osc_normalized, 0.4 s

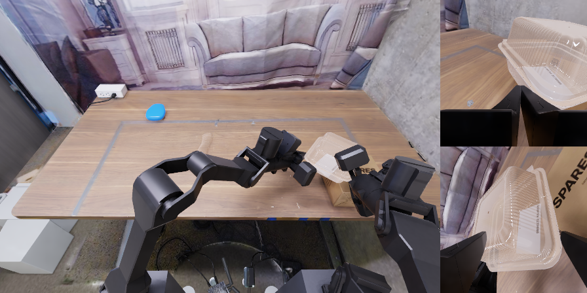R 272 -313 174, 89 -10 -45, -44 -48 -76, 77. L 355 -229 138, 39 -88 -26, -89 -43 13, 0. Camera -64 31 633, 68 0 -73, -1 -100 -1

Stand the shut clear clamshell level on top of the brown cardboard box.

[-0.056, -0.351, 0.021, -0.028, -0.020, -0.205, -0.69, 0.004, -0.417, -0.001, -0.059, -0.019, -0.163, 1.00]
